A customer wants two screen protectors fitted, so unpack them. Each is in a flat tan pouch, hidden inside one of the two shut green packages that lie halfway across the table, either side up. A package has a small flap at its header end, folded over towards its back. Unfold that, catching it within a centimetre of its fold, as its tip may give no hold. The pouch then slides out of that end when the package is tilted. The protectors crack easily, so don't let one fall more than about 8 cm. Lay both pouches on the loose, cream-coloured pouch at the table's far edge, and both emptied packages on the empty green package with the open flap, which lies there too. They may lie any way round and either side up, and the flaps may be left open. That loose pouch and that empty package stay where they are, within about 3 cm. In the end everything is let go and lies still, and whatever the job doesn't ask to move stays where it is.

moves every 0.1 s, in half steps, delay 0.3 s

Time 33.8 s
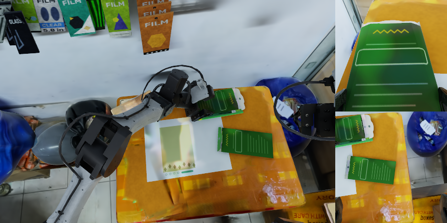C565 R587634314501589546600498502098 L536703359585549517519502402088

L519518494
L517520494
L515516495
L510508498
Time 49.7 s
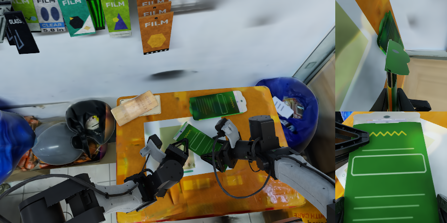C565 R532694312424560525553536577090 L513692316544536582524407528011

L461502526
L461504525
L462504522502498505500
L463504521502498505500
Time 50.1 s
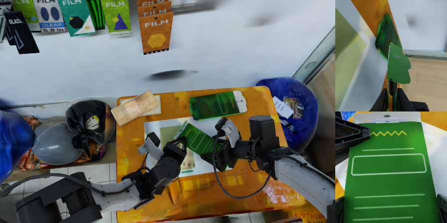C565 R531694312424560525553535577090 L511691317545536582523407528011

L470504516
L471506513
L468508512
L470508511
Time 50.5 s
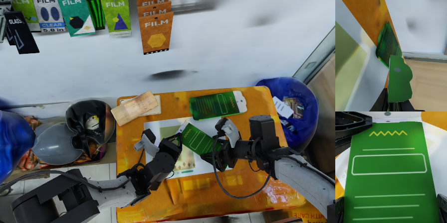C565 R532694312424560525553535577090 L508691320544536582523407528010

L469510510
L471510509
L473510508502498505500
L475510507501498506500
